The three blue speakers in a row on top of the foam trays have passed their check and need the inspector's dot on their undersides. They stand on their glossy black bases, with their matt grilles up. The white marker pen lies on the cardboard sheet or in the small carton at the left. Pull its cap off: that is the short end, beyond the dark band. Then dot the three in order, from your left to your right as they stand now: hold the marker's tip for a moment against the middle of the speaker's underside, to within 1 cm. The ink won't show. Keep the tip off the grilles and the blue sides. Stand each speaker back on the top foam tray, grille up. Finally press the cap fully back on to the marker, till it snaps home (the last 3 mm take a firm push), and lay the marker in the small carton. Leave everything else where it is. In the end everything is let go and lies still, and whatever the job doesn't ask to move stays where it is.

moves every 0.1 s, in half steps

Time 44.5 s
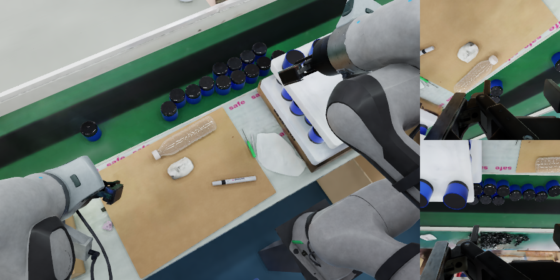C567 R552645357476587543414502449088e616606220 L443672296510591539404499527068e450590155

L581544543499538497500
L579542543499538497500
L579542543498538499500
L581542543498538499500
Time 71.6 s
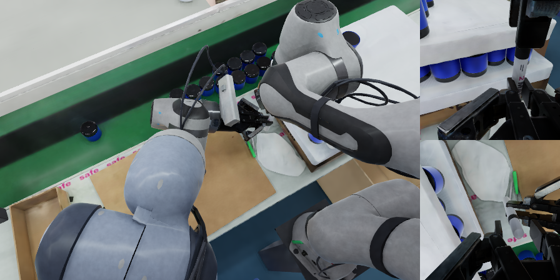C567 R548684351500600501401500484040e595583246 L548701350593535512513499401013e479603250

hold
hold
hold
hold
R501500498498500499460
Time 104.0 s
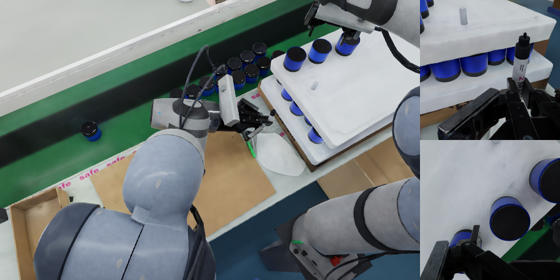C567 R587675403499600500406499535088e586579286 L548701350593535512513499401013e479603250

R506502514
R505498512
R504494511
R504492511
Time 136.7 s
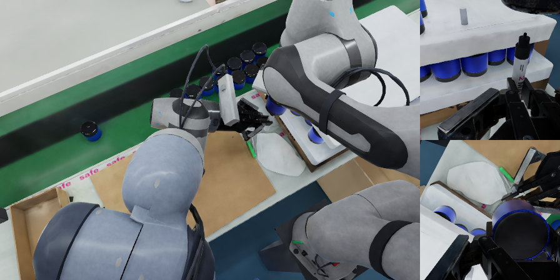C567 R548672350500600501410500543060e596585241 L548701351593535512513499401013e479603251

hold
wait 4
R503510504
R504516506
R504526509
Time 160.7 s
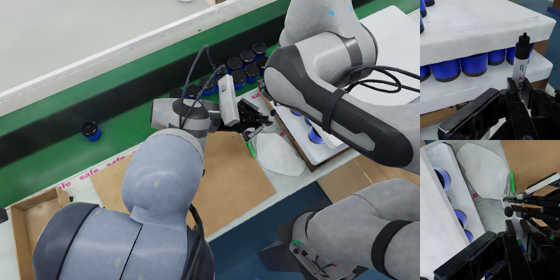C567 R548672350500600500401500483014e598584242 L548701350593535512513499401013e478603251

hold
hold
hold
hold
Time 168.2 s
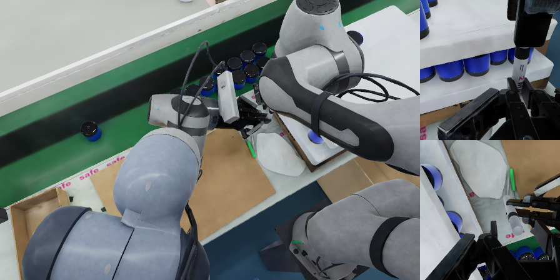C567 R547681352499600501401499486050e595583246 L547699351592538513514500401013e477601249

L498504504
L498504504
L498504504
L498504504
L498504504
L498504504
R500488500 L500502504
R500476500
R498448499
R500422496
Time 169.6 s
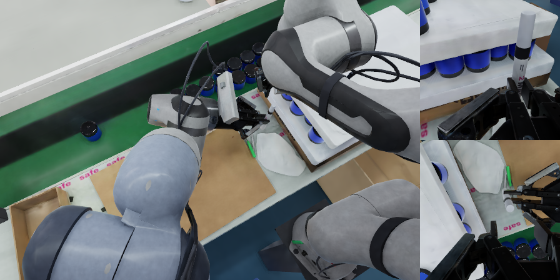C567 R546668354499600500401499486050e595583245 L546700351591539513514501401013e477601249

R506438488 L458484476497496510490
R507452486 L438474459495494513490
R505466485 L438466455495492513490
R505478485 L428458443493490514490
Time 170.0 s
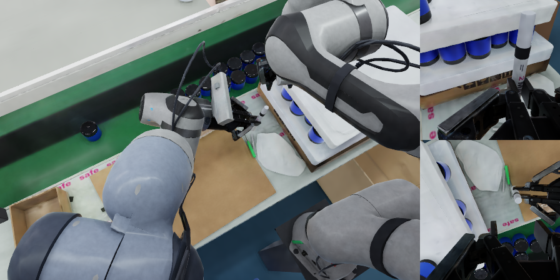C567 R546660354499600500401499486050e596583245 L538701350587547514515503401013e474597246

R507486486 L424456434492488516490
R507490486 L417458429491488518490
R507492486 L436462436491488513490
R507492486 L437464434489488512490
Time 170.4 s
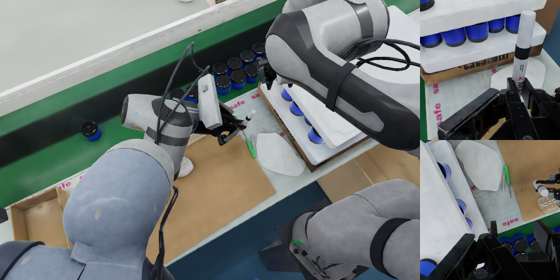C567 R546659354499600500401499486050e596583244 L527697344581556517518503402013e469590238

R507492486 L434470431488486514490
R505492485 L424472428489484517490
R507492486 L440472436492486512490
R505494489 L438470433490484511490
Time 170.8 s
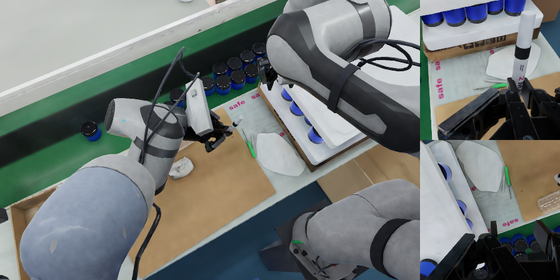C567 R546658353499600500401499486050e596584244 L516696338574564520523503403013e463585230

R505498491 L434472431489482512490
R504500493 L424474428487478516490
R504502493 L442474437490482511490
R504502493 L442472433491480509490
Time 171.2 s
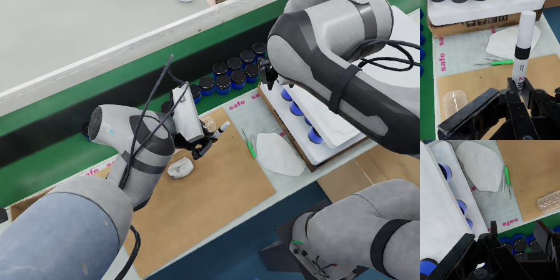C567 R546658353499600500401499486050e597584243 L506694333566571523530502405013e458581222

R504502493 L437476430490480511490
R505502494 L425480426488476514490
R505502494 L440480436489480508490
R503502495 L437478434490478506490
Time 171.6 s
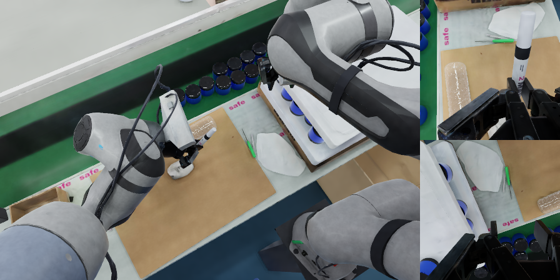C567 R546658352499600500401499485050e597584243 L495693326556579526539502408013e451579212

R503504495 L433482432489476508490
R503504495 L424484428487474512490
R503504495 L447484437490478506490
R503504495 L445484436492478507490
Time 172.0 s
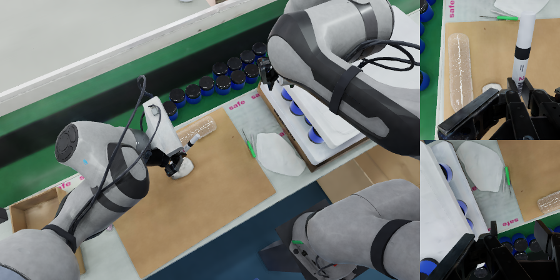C567 R546658352499600500401499485050e597584243 L484692320547584527547501412013e446578203

R503504495 L440488433491474509490
R503504495 L430492431487470512490
R502504496 L449490441490476506490
R501504498 L447490442490476506490
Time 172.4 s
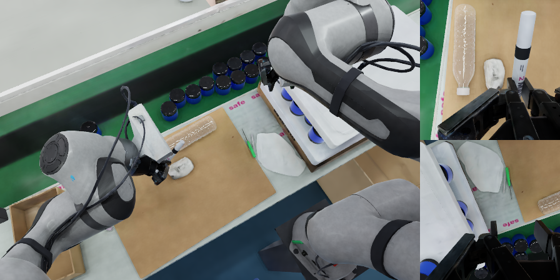C567 R546658352499600500401499485050e597584242 L473692314537589527557501418013e444578195

L442494437488474510490
L434498431486470511490
L430498426484466510490
L427498423482466509490
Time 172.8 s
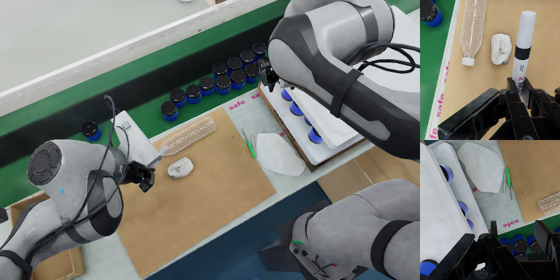C567 R547658352499600500401499485050e597584242 L463693310528592527566502425013e445578189

L431498424482466509490
L429500424482466509490
L428502425479464510490
L435504429482466509490
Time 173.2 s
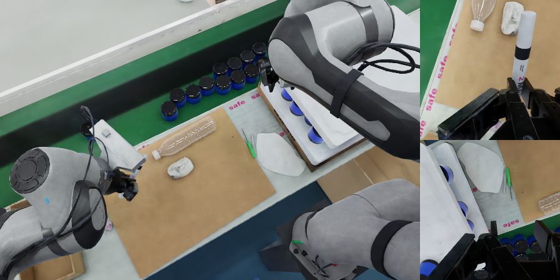C567 R547658352499600500401499485050e597584242 L449694301516596522578501437013e449579182

L432506430480464508490
L432508430480462508490
L440508433480464508490
L438508433480464508490
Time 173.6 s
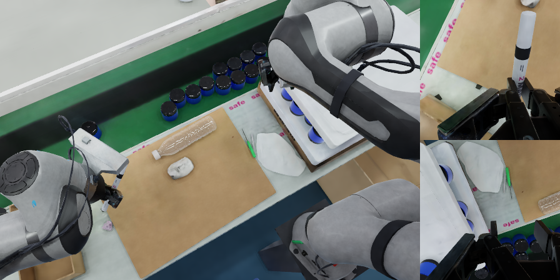C567 R546658352499600501401499486050e597584242 L438696294508599515587500450013e453579180

L434510431478462507490
L442508437481464506490
L438510437479462505490
L436512436479460505490
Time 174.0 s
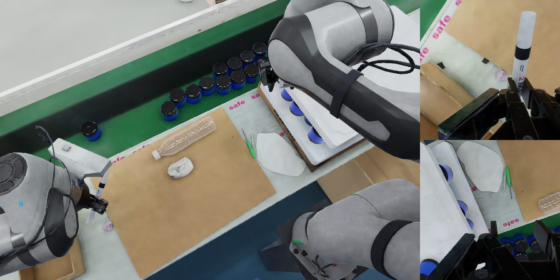C567 R546658352499600501401499486050e597584242 L427699287502600507594500465013e456579181

L444512442480464503490
L441516443479464503490
L439520444476460503490
L445520454477464502490
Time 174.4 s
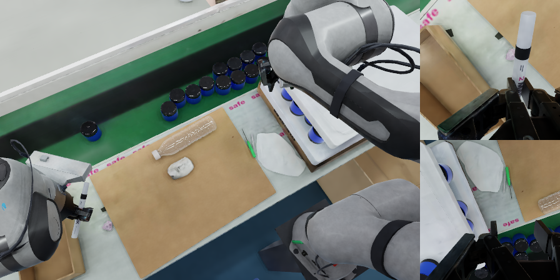C567 R546658352499600501401499486050e597584242 L418700280500600500598500479013e457579182

L441522457475462501490
L437526457473460500490e495490572
L446522461476464499490e497492568
L440526458474462498490
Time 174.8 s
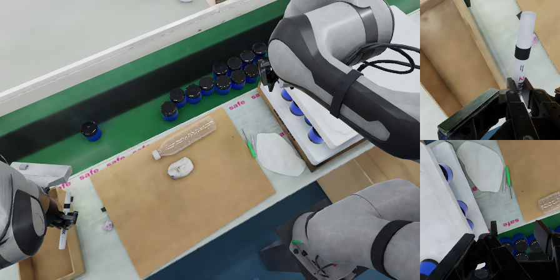C567 R546658352499600501401499486050e597584242 L407704273499599490600500498013e457578189

L437528457473460495490
L449524463478464495490
L447524464476464494490
L448524465479464494490
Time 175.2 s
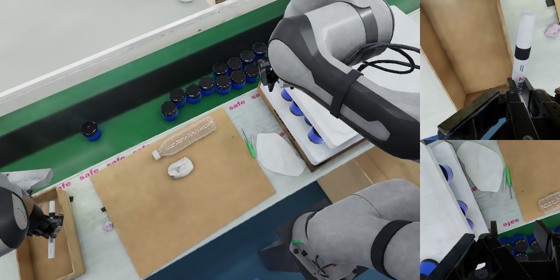C567 R546658352499600501401499486050e597584242 L398707268503598481599500514013e453577197

L448522465479464494490
L463518472483472494490
L470514476485474495490
L476512477484478496490e474504538
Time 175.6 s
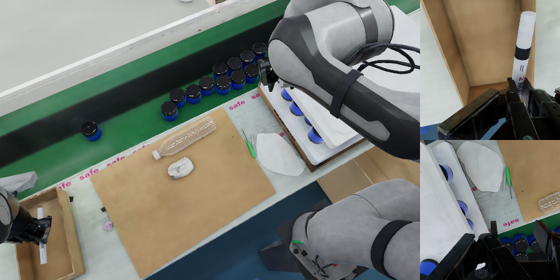C567 R546658352499600501401499486050e597584242 L392710264508597476597499526013e448578203

L478510477484478496490e478504534
L480508478486480497490
L485506481488482496490
L490504484488484496490
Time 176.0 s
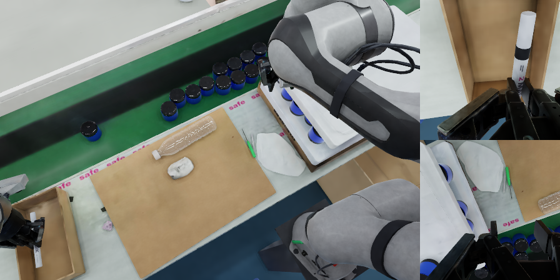C567 R546658352499600501401499486050e597584242 L388712262510596473595499533013e445578207

L494504486488486496490
L494504486488486496490
L492504485488486496490
L494504486490488497490
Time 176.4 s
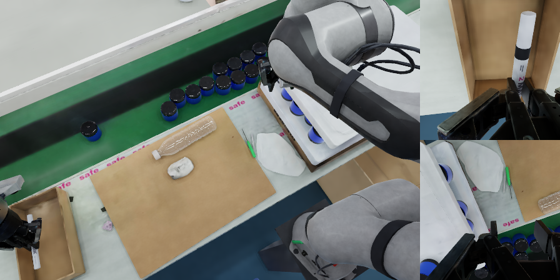C567 R546658352499600501401499486050e597584242 L387713261512595472593499536013e444578208

L497502487492490498490
L501500489492492498490
L505498491492492498490
L505498491494494499490
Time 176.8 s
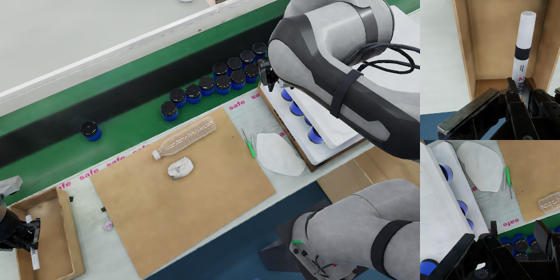C567 R546658352499600501401499486050e597584242 L386713261512595471593499537013e443579209

L505498491494494499490
L505498491494494499490
L505498491494494499490
L505498491494494499490
L505498491494494499490
L505498494495494497490
L504498497
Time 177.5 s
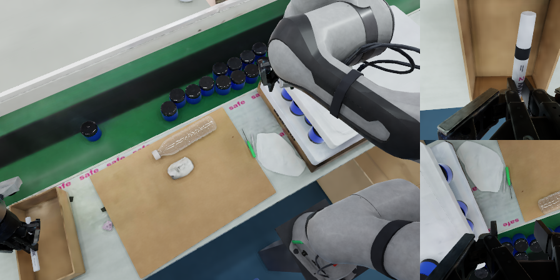C567 R546658352499600501401499486050e597584242 L386713260513594470592500539013e443579209

hold
hold
hold
hold
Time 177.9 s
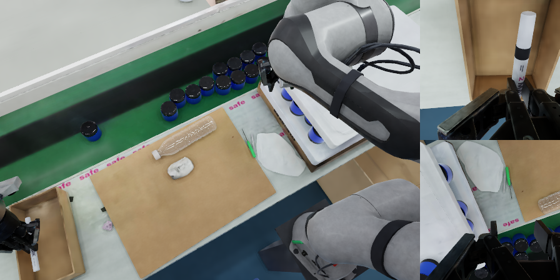C567 R546658352499600501401499486050e597584242 L386713259514594469592500540013e442579209

hold
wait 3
L500512500
L500524500500502500490
L500552500
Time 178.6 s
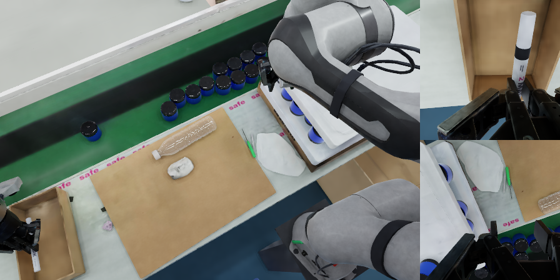C567 R546658352499600501401499486050e597584242 L386714259515594468592499540013e441579211

L497574501
L496590500
L496596498
L497594496
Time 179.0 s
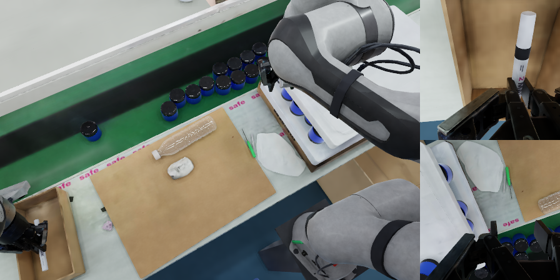C567 R546658352499600501401499486050e597584242 L386725259517593469592497540013e435581216

L498588499499504506490
L502578501501504507490
L503568504503504504490
L500554500
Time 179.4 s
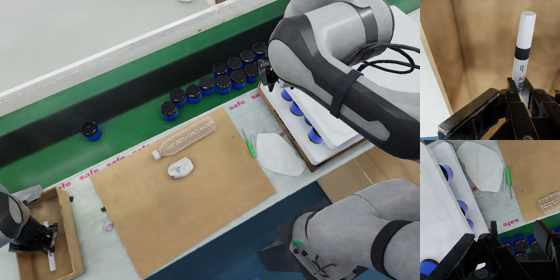C567 R546658352499600501401499486050e597584242 L386736260514593466592500538013e431585225

L499542497
L499528502505498503490
L498518504506498501490
L500510504506498501490e513502514
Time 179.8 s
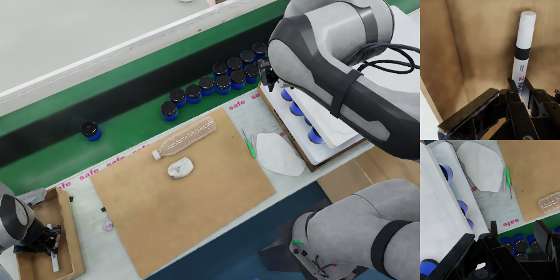C567 R546658352499600501401499486050e597584242 L386741259514593465592500538013e429587229

L499506506506498501490e515500510
L499504506508500502490
L500504509508502502490
L501504507507502499515
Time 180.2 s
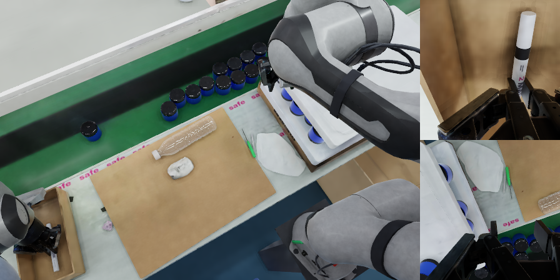C567 R546658352499600501401499486050e597584242 L386741259514593466592501539013e430587230

L501504503507502499515
L501504503507502499515
L501504503507502499507
L503504504507502499500
